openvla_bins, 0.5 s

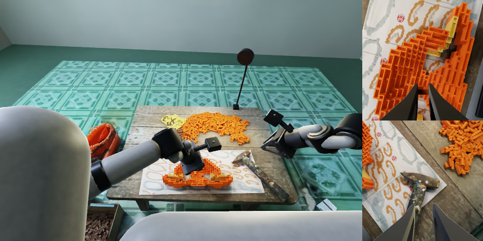R 293 87 618, -44 30 85, 65 -55 53, 20. L 64 167 640, 44 57 70, 25 67 -70, 12. Base. Camera 641, -1 -70 -71

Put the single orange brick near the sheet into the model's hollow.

128 128 128 128 128 128 59 127 133 138 134 132 132 32 128 128 128
